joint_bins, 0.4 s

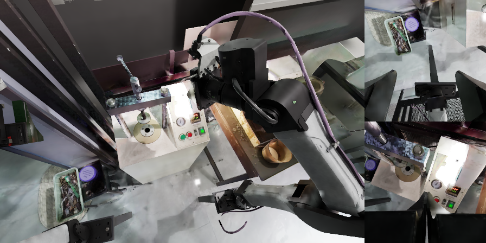R joints 33 81 102 -54 3 4, 316 -114 371, 73 41 -55, 47 -88 -4, 0. L joints 12 86 109 -88 6 11, 270 356 311, 44 -1 -90, -1 -100 1, 87. Camera 52 -1 732, 43 -17 -89, -20 -98 10

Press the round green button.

156 125 64 135 156 191 0 128 128 128 128 128 128 255
